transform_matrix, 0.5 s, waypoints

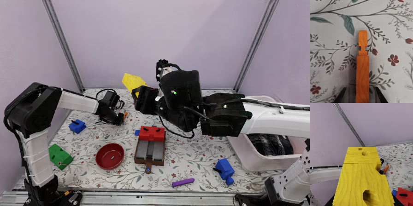R 189 53 381, 76 61 -21, 45 -74 -50, 60. L 408 230 20, 47 -15 -87, -29 -96 1, 40. Camera -172 9 649, 77 2 -64, 2 -100 -1
right matrix: 0.458 0.455 0.764 0.189 -0.285 -0.738 0.611 0.053 0.842 -0.498 -0.209 0.381; gripper: 0.060
left matrix: 0.835 -0.289 0.468 0.408 -0.246 -0.957 -0.151 0.230 0.491 0.011 -0.871 0.020; gripper: 0.040

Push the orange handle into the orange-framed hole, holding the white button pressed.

right matrix: 0.458 0.455 0.763 0.189 -0.285 -0.738 0.611 0.053 0.842 -0.498 -0.209 0.381; gripper: 0.019
left matrix: 0.818 -0.299 0.491 0.425 -0.248 -0.954 -0.168 0.221 0.519 0.016 -0.855 0.019; gripper: 0.038
